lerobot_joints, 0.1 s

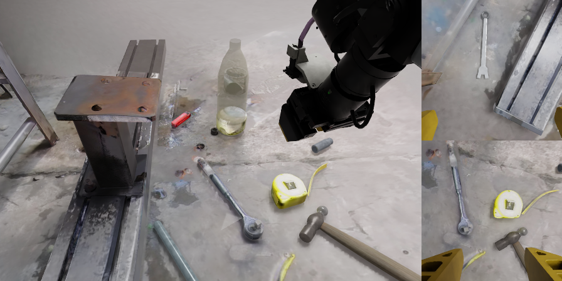R joints -15 79 87 -72 0 -3, 297 -308 261, 43 -11 -90, -21 -98 2, 50. L joints 12 77 98 -84 6 11, 273 271 312, 47 -1 -88, 0 -100 0, 94. Camera 65 29 559, 64 -41 -65, -54 -84 0
{"right_j1.pos": -15.0, "right_j2.pos": 78.7, "right_j3.pos": 86.9, "right_j4.pos": -72.1, "right_j5.pos": -0.1, "right_j6.pos": -3.2, "right_grip.pos": 53, "left_j1.pos": 12.1, "left_j2.pos": 77.0, "left_j3.pos": 98.2, "left_j4.pos": -84.1, "left_j5.pos": 6.0, "left_j6.pos": 10.9, "left_grip.pos": 100}

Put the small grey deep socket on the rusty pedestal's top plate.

{"right_j1.pos": -16.8, "right_j2.pos": 80.9, "right_j3.pos": 83.4, "right_j4.pos": -63.2, "right_j5.pos": 4.9, "right_j6.pos": 4.0, "right_grip.pos": 53, "left_j1.pos": 12.1, "left_j2.pos": 77.0, "left_j3.pos": 98.2, "left_j4.pos": -84.1, "left_j5.pos": 6.0, "left_j6.pos": 10.9, "left_grip.pos": 100}
